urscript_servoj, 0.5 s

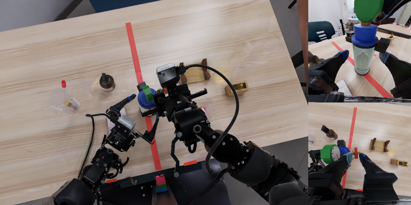R joints 12 20 -41 109 11 -36 -69, 304 -53 166, 61 9 -79, 15 -99 1, 18. L joints -15 -22 66 51 -29 -4 -47, 290 4 96, 69 -72 -5, -72 -69 0, 84. Camera 148 15 779, 21 -5 -98, -21 -98 1
servoj([0.2102, 0.3476, -0.7127, 1.8987, 0.1896, -0.6316, -1.2003]) # right
rq_move(205) # right
servoj([-0.2661, -0.3865, 1.1537, 0.8865, -0.5017, -0.0785, -0.8137]) # left
rq_move(27) # left

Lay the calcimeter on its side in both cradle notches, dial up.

servoj([-0.1672, 0.6112, -0.3871, 2.0793, 0.5738, -0.2030, -0.8082]) # right
rq_move(122) # right
servoj([-0.0838, -0.8489, 1.1095, 1.2155, -0.5722, -0.1375, -0.9527]) # left
rq_move(26) # left
